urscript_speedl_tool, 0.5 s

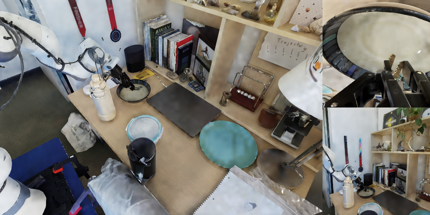R -173 680 812, 62 78 -8, -11 18 98, 25. Camera 744, 0 72 69, 100 0 0

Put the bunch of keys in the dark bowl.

speedl(in_tool([0.017, 0.002, 0.026, 0.02, 0.00, 0.01]), a=5)
rq_move(255)
